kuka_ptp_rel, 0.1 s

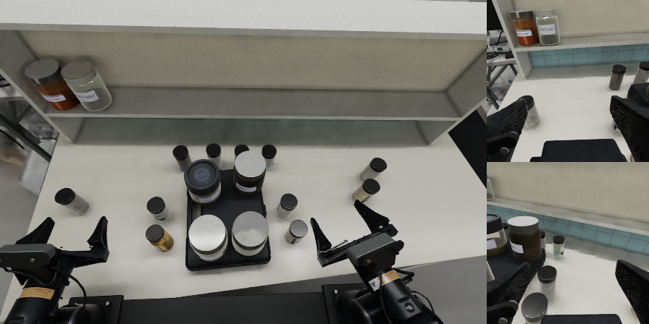R joints 13 1 1 -2 16 -5, 174 -248 193, 94 28 -19, 31 -94 12, 100. L joints 0 1 0 2 20 1, 178 302 183, 96 2 -28, 0 -100 -5, 100. Camera 14 -21 694, 51 -5 -86, -5 -100 3

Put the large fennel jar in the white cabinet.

L: PTP_REL {A1 0.04, A2 3.96, A3 -1.49, A4 -0.38, A5 -2.62, A6 -0.15}
